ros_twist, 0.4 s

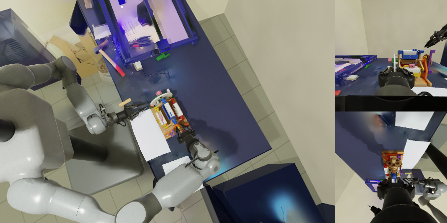R 592 -131 226, -7 71 -70, -99 -12 -2, 24. L 472 58 136, 98 11 -17, 11 -99 -1, 19. Camera 461 -308 1344, 9 23 -97, 93 -36 0

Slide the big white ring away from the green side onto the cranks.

right_twist: {linear: {x: 0.000, y: 0.000, z: 0.000}, angular: {x: 0.00, y: 0.00, z: 0.00}}
right_gripper: {position: 0.024}
left_twist: {linear: {x: 0.016, y: 0.001, z: -0.005}, angular: {x: 0.00, y: 0.01, z: 0.00}}
left_gripper: {position: 0.017}
